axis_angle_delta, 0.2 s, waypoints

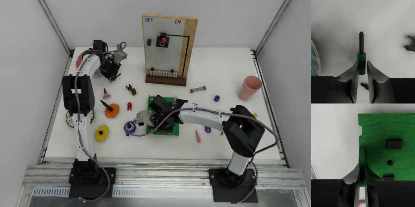R 197 -2 58, 2 35 -94, 100 -3 1, 8. L 519 274 41, 35 -33 -88, -71 -71 -2, 15. Camera -169 18 962, 49 2 -87, 1 -100 -1

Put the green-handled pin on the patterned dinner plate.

right position: -0.2 -0.5 -1.4; rotation: -0.81 -0.27 -0.52 1.7; gripper: 0.0
left position: -0.3 0.0 -1.3; rotation: -0.17 0.95 -0.25 0.9; gripper: 0.0
